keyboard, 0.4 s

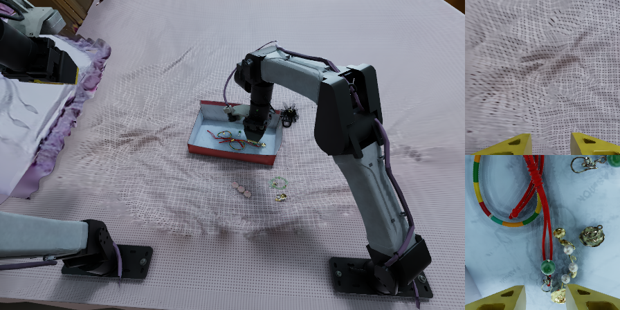R 62 507 438, -4 99 -13, 39 14 91, 23. L -345 238 369, 1 87 49, 100 2 -5, 22. Camera 548, -2 81 59, 100 3 0

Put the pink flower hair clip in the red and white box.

R> a6 r68 s41 i5 e4 j2
